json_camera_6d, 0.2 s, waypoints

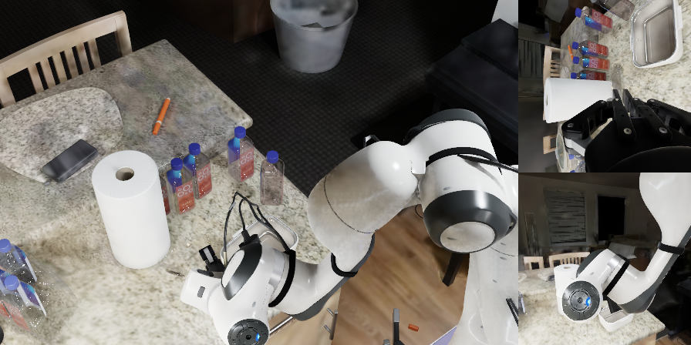R -103 187 1384, -25 -24 94, 40 85 33, 11. Camera 1365, 0 -66 -75
{"arm": {"position": [-0.103, 0.187, 1.384], "rotation": [0.881, -0.458, 0.119, 0.399, 0.855, 0.332], "gripper": 0.011}}

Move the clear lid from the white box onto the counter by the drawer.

{"arm": {"position": [-0.151, 0.234, 1.416], "rotation": [0.885, -0.458, 0.088, 0.411, 0.855, 0.317], "gripper": 0.000}}
